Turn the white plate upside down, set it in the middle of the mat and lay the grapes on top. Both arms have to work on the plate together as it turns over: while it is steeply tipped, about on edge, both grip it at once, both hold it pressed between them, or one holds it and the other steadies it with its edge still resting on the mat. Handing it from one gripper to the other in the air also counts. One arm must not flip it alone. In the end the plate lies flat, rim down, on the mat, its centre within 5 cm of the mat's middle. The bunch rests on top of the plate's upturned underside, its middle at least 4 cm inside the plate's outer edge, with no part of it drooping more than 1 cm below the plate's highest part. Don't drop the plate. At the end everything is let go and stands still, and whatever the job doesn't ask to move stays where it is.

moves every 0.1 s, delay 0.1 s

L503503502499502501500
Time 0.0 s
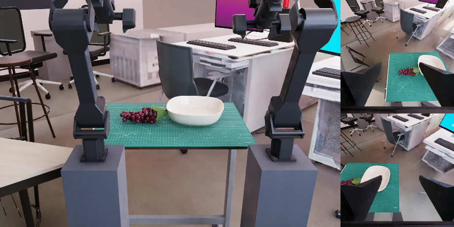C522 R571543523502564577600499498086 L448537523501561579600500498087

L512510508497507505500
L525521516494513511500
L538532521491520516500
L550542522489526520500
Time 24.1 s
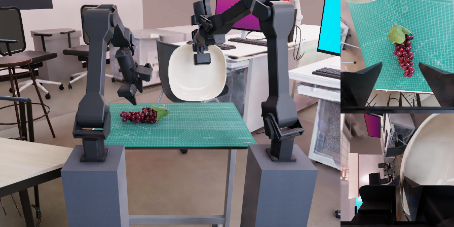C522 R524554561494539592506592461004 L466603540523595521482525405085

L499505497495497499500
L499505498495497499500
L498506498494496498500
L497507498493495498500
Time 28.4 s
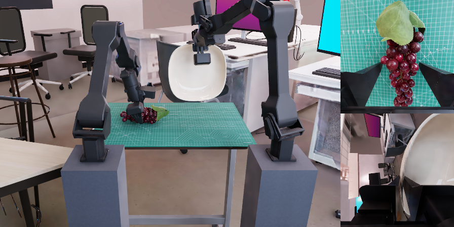C522 R524554561494539592506592461004 L469625540524596511500512401085

hold
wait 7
L500500500500500500493
L500500500500500500493
L500500500500500500486
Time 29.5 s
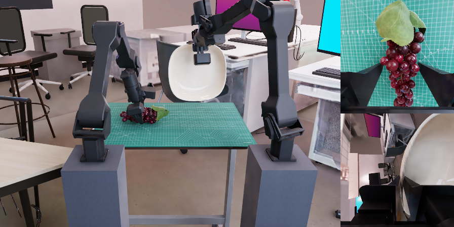C522 R524554561494539592506592461004 L469625540524596511500512401075

L500500500500500500486
L500500500500500500486
L500500500500500500486
L500500500500500500486
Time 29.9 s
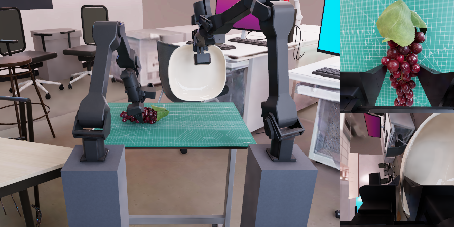C522 R524554561494539592506592461004 L469625540524596512500512401052

L500500500500500500486
L500500500500500500486
L500500500500500500486
L500500500500500500486
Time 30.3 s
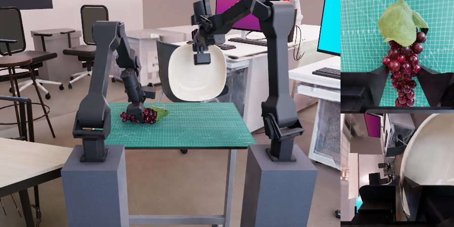C522 R524554561494539592506592461004 L469625540524596512500512401049

L500500500500500500493
L500500500500500500493
L500500500500500500493
hold
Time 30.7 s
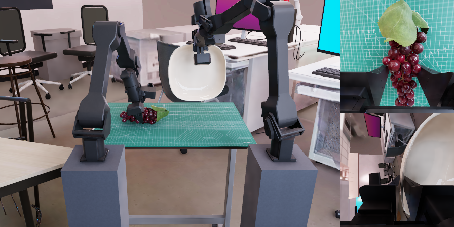C522 R524554561494539592506592461004 L469625540524596512500512401049

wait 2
R495503499502498501496 L500494499
R491507498504496501496 L500488499
R488508497505495502496 L500484500
R489506498504495502496 L500485501
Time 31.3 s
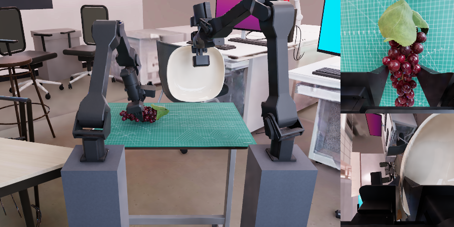C522 R522556561489535593505594466004 L469622540524596511500511401049

R490506498504495502496 L498486498
R490506498505495502496 L497487494
R489508497506495502496 L497487492
R489507497505495502496 L496489493
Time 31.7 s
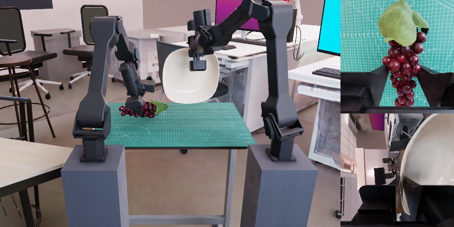C522 R517558560482528594504596472004 L468616538524596511501511401049

R489506498504496502496 L496491492
R489506498505496502496 L496491490
R488507497505495502496 L495491489
R489508497505495502496 L495491489
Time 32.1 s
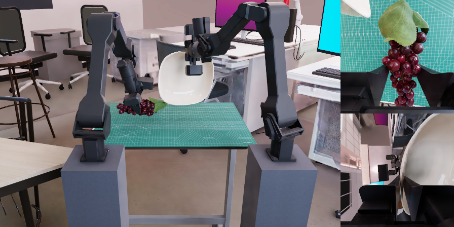C522 R513561559476521595503598479004 L467613534524597511501511401049

R488507497505495502496 L495492488
R491507498505496501496 L496493490
R490507498505496501496 L496493490
R490506497506496501496 L496493489
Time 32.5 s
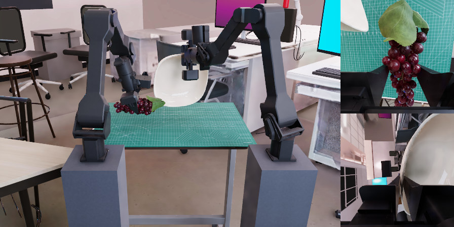C522 R509563558470514594502599486004 L465610530524596511501511401049

R489507497506495502496 L495493487
R489508497505495502496 L495493487
R489507497505495502496 L495493487
R491506497505496501496 L496495490
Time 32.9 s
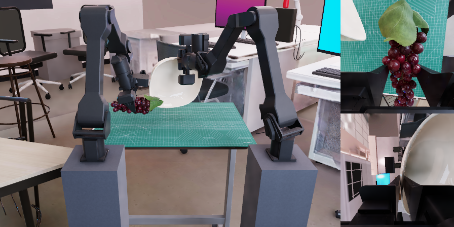C522 R505566557463506593499600493004 L463608524524596511501512401049

R490506498505496501496 L496494490
R490507498505496501496 L495494488
R490508497505496502496 L495494488
R490508497505496502496 L495495488
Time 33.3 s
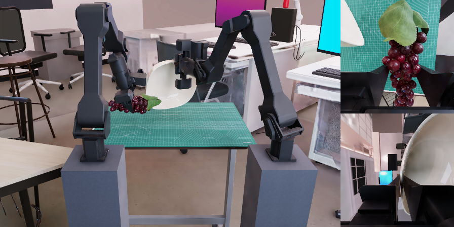C522 R500569556457498590497600501004 L461605519524596511501512401049

R490507497505496501496 L496494490
R492505498504497501496 L496495491
R494504498503498501496 L497495493
R495504499503498501496 L497496494
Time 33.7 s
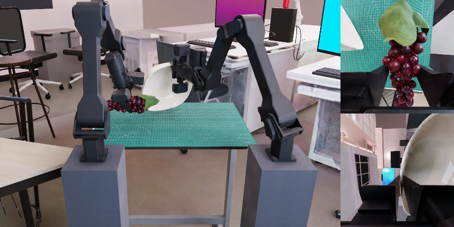C522 R498571555454493589496600505004 L460604516524596511501512401049

R495504499503498501496 L497496494
R495505499503498500496 L497497494
R496504499 L497497495
R496503499502499501497 L498497495
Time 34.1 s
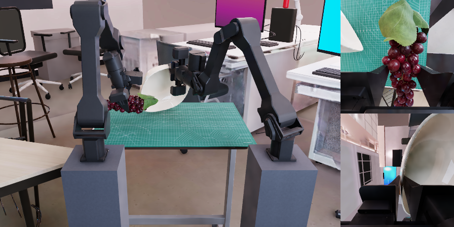C522 R496573555452490587495600509004 L459603514524596512501512401049

R497503499502499501496 L498497496
R498503500 L498498496
R498502500502499500496 L498497497
R497503499 L498497496
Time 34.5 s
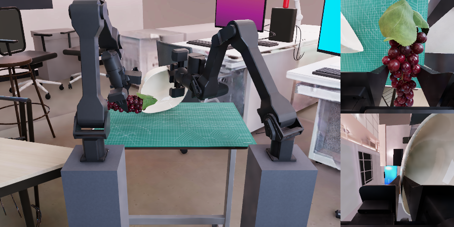C522 R495575554451488586494599511004 L458602512524596512501512401049

R497503499502499501496 L498497496
R497502500 L499498496
R497503499501498500496 L498498497
R498503499502498500496 L498498497
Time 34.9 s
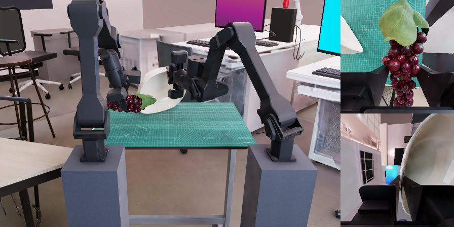C522 R494575554450486586493599512004 L458601510524596512501512401049

R498503499 L498497496
R497504499 L499497496
R498503500501499500496 L499498497
R499503500 L499498499
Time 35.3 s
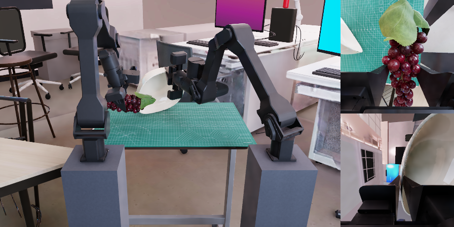C522 R493576554449484584493599515004 L457600509524596512501512401049

R499502500
R499502500
hold
hold
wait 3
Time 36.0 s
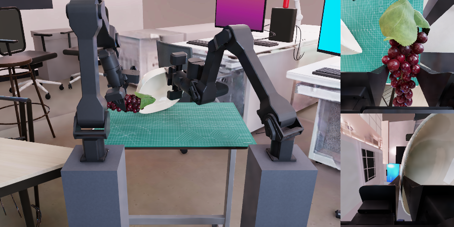C522 R493576554449483584492599515004 L457600509524596512501512401046

hold
L500500500500500500486
L500500501500500500493
L500500500500500500486
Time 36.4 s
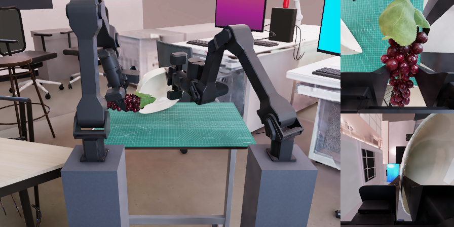C522 R493576554449483584492599515004 L457600509524596512501512401041

L500500500500500500486
L500500499500500500493
L500500500500500500493
R503504496497500499509 L500500500500500500493
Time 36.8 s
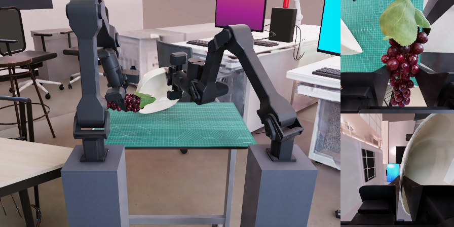C522 R493576554449484584493599515004 L457600509524596512501512401041

R506507491494500497500
R508509489493500496500
R507510489493500496500
R507510489493500496500
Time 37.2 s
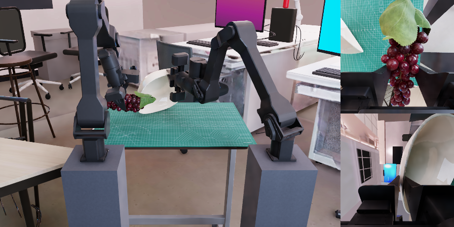C522 R496578549448492585497600507006 L457600509524596512501512401041

R507511489493500496509
R507513489492500495500
R507513490492500495509
R504510493495500497500
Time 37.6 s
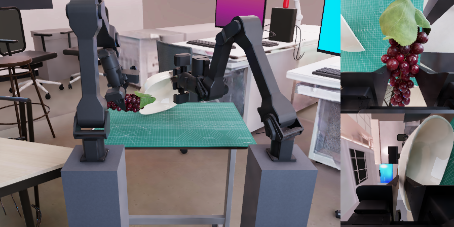C522 R498580546448501585501600500010 L457600509524596512501512401041

R504510494495500497509
R505511493494500497500
R505512492494500497500
R505512493495500497509
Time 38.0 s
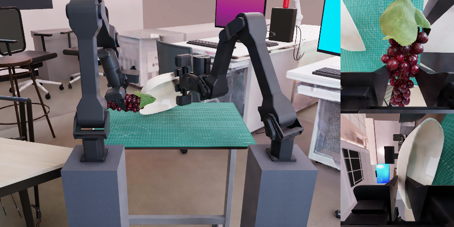C522 R499582544448507585504600494013 L457600509524596512501512401041

R505512494495500497500
R505511494495500497500
R503510495496500497509
R503510495496500497500
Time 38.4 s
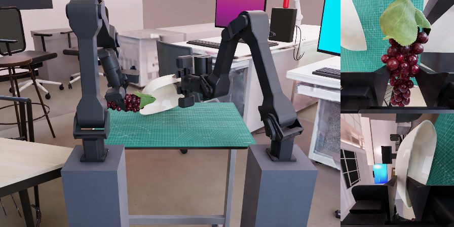C522 R501584542448512585506599490016 L457600509524596512501512401041

R503510495496500497500
R503510496496500498509
R502510496496500498500
R503510495496500498500
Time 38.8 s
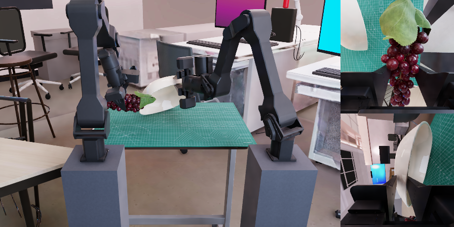C522 R501586540448515584508599487019 L457600509524596512501512401041

R503508495496500498509
R503509496496500498500
R502509496496500498500
R503508496497500498500
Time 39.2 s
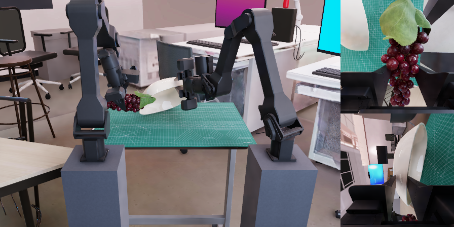C522 R502587539448519583510598484020 L457600509524596512501512401041

R502508496497499498509
R503509496497500498500
R502508496496500498500
R502507496497500498509
